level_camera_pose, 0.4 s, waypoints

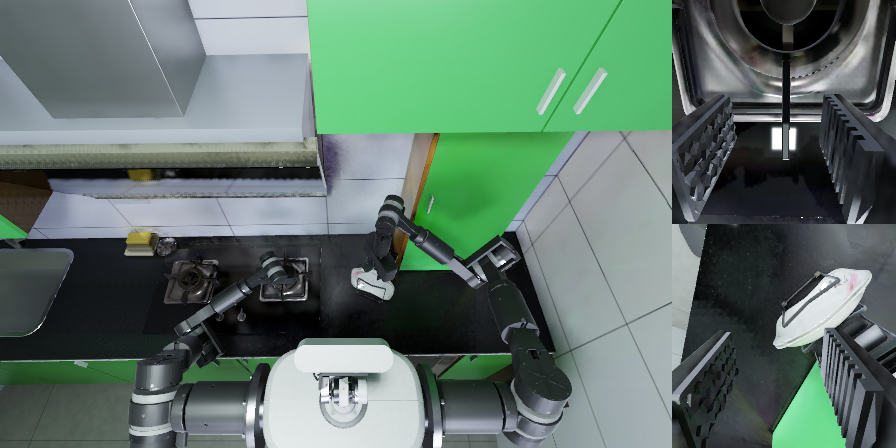R 122 1076 529, -1 100 1, -42 -1 91, 40. L -248 1308 589, -1 99 11, 100 1 2, 39. Camera 1419, -1 83 56, 100 2 0
R530769382499600501458499591040 L438827397499599511600501502039

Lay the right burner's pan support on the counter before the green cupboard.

L439831394499600503600501503038
